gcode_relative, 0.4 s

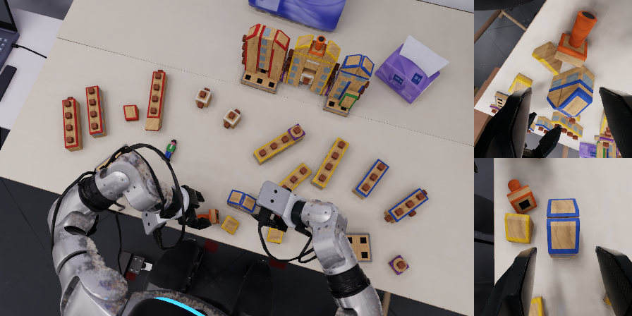R 274 -12 80, -4 70 -72, 100 3 -3, 49. L 209 89 84, 16 -47 -87, 68 69 -24, 55. Camera 137 -22 857, 26 12 -96, 43 -90 0

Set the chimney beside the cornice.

T1 G91 G1 X0.0 Y0.0 Z0.0 A0.0 B0.0 C0.0 S49.0
T2 G91 G1 X-7.4 Y5.6 Z-7.9 A4.1 B-6.6 C-9.8 S55.1
